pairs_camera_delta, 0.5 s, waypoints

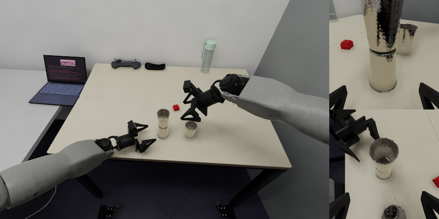R 84 1 678, -69 37 62, 21 -72 66, 89. L -71 114 774, 87 -23 43, 46 65 -60, 89. Camera 705, 0 -68 -73

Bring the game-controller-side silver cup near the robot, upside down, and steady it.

R: position x=+0 y=-1 z=-1 rotation rx=-0.1 ry=+0.3 rz=+0.0 grip=+1 | L: position x=-14 y=-5 z=-14 rotation rx=-0.2 ry=+0.3 rz=-0.6 grip=+1
